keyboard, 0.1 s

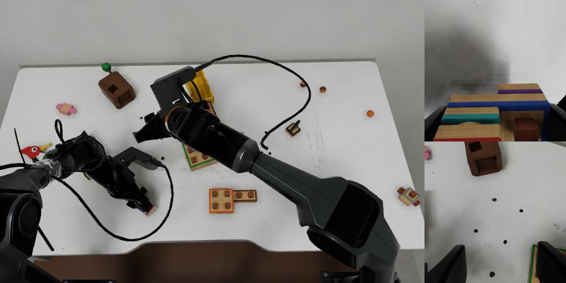R -121 614 368, -44 69 58, 84 8 54, 45. L -198 801 224, 37 90 -24, 74 -44 -51, 63. Camera 850, -1 90 44, 100 1 0

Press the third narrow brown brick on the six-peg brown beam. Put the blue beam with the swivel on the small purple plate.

L> x41
